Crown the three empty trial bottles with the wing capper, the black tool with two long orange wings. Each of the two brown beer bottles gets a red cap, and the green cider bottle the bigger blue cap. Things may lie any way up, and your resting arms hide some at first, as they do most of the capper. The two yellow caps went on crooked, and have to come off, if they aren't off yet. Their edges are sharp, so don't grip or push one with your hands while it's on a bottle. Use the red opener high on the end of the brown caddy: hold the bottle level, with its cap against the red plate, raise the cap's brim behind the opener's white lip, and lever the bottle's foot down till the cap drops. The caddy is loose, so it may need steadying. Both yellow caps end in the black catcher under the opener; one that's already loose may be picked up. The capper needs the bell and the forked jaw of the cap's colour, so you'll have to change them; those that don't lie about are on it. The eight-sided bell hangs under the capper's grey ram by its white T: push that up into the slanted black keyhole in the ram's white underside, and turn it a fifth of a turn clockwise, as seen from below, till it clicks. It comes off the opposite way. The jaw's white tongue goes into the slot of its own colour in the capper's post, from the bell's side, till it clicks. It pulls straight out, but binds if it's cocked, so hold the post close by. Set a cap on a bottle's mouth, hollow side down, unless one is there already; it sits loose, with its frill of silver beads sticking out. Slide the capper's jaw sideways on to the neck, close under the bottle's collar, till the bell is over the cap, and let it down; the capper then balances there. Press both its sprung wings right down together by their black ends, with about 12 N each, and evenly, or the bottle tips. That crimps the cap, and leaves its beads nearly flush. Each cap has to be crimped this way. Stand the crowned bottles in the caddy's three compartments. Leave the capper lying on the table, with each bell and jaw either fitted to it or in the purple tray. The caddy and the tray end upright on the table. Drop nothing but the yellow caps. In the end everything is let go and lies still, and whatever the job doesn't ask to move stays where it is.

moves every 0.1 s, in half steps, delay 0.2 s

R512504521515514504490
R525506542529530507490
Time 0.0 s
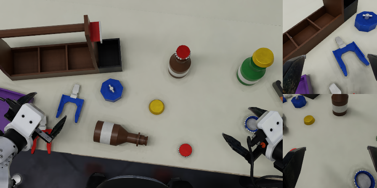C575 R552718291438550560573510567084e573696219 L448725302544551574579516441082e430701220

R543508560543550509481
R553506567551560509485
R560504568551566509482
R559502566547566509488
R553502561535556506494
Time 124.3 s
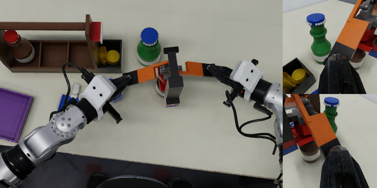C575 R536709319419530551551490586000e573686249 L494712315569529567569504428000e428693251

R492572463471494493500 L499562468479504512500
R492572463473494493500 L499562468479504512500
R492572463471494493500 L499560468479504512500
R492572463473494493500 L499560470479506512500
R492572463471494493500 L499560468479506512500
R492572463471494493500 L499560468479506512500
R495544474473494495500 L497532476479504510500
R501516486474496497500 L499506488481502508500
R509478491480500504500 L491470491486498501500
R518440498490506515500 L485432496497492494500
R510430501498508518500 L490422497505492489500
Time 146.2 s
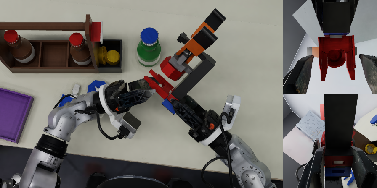C575 R516694299428477565527577558030e570701227 L510691305589457518526577558060e447708256

L502494500
L502496500502500498460
L502496502502500498460
L500498502502500500460
L500498502500500500460
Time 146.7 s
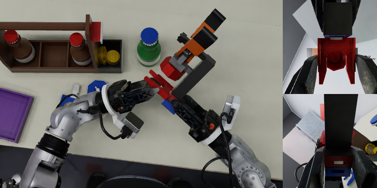C575 R516694299428477565527577558030e570701227 L511691305588456518526577558046e447708256

L500498502500500500460
hold
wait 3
L494498505
L487496509
L483494514
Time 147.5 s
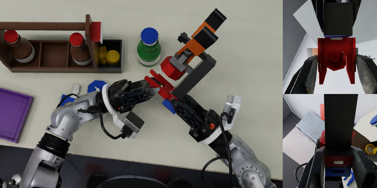C575 R516694299428476565528577558030e570701227 L511691305588456517527577558046e447708256

L480494516
L478492518
L479494514
L479494514
L479494514
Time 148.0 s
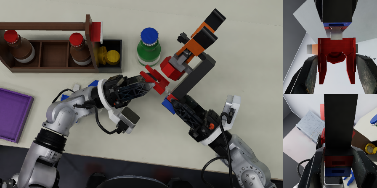C575 R516694299428477565527577558030e570701227 L508690308588457517527577558046e447707258

L481496514
L479496514
L479496514
L485496510
L487496507
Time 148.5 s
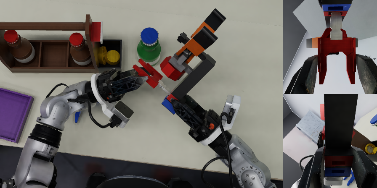C575 R516694299428477565527577558030e570701227 L505689311588456517527577558046e445705260

L485494510e489486507
L483494512e487484509
L485498512
L490500505
L494500503
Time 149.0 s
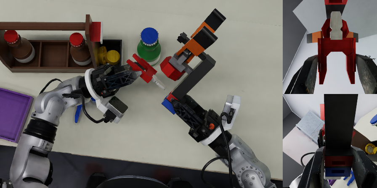C575 R516694299428477565527577558030e570701227 L502688313588456517526577558046e444702262

hold
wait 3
L475510497483490492490
L453520495466480482490
L428524490447468473490
L416518489436464469490
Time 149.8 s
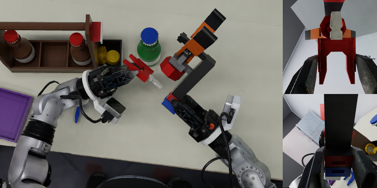C575 R516694299428477565527577558030e570701227 L499690313586456524526580553046e443703259

L408518488430462469490
L408516488430464469490
L408518488429464471490
L408524488425466472490
L408526488423468472490
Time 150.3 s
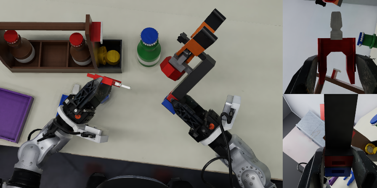C575 R516694299428477565527577558030e570701227 L480700311564466569534593514046e437708235

L410530485423470472490
L410532485421472474490
L410536483419472474490
L410540483417474477490
L409546479415474477490
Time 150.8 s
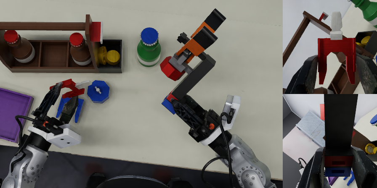C575 R516694299428477565527577558030e570701227 L458709308540507591553579471046e433703219

L409550477413472479490
L407552474413468479490
L406548472415462479490
L404546468419456476490
L401544462423448476490
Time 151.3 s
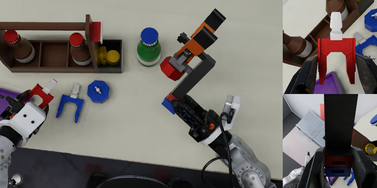C575 R516694299428477565527577558030e570701227 L440720304528557577572540444046e425694221

L401540458429442477490
L407538462446444486490
L418542464457450491490
L447532475474470497490
L468514485488486501490
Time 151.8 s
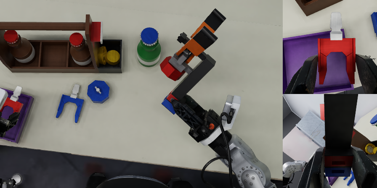C575 R516694299428477565527577558030e570701227 L422727297517585550593502464046e420686232

L483506490494496505490
L485500494
L485498496
L486498498
L488498497
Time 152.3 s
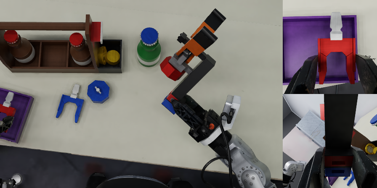C575 R516694299428477565527577558030e570701227 L418731295515589544596498472046e420686234

L490498499
L494498501
L496498500
hold
hold
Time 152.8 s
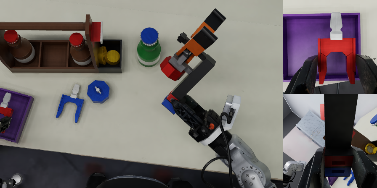C575 R516694299428477565527577558030e570701227 L417730294513589543596499473046e420685234

hold
hold
R489504507495476507490 L502532500
R478510516491452513490 L504562500502498500490
R472520521474436519490 L504564500
R476528521460434520490 L502546500
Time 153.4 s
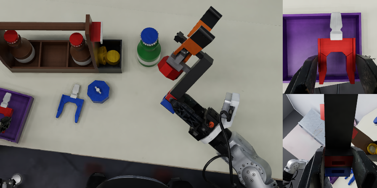C575 R514693300423475558522576561030e569701231 L417733294513589544596499473046e420686234

R481526514452442519490 L500522502
R487520511451452515490e462484576 L504512500
R496512504467474510490e474496541 L504506500500502498514
R502506502482488504490 L504506500500502498510
R508496503 L504506500498500498507
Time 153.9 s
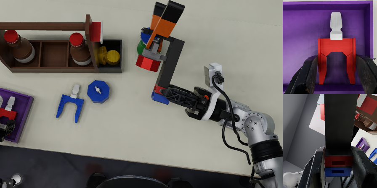C575 R508697303407476527489590542030e566696251 L417740294512589545596500474047e422690233

R504492504 L506506497
R502490504 L504504498
R500488504 L504502498
R500490504
R500492502
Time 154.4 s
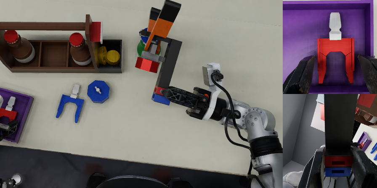C575 R509698303406477526487592537030e564696253 L417740294512589544596499474056e422690233

R500494502 L501478494
L499454486
L494434485
L495428487
Re492512497 L518442500513518511500
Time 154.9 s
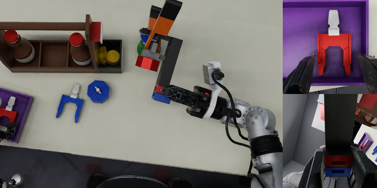C575 R509697303406476526486592537030e564696253 L417737292512590543596499474056e421689232

Re492514497 L539456512520536520500
R502506500 L565456525534554533500
R504508500 L571452529540562540500
R500506498 L582448534549566545500
R500504498 L586446533553566545500
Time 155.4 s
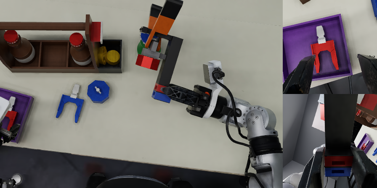C575 R509697304407475526486592537030e563697253 L424726293513586550587514453056e420685227

L590446533557564542500
L592448530557564540500
L594450530559564540500
L593452526559564540500
L595454522559562540500
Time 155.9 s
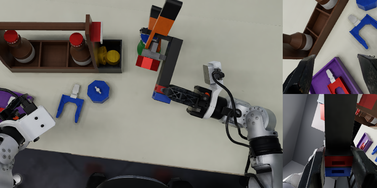C575 R509697304406476526486592537030e563697253 L442715300518566573546560435056e420683223

L595454520557562540500
L596454516557560542504e491470543
Re494508497 L594456512557558542500
Re494510497 L592462510555556544500
L592464510553556545500
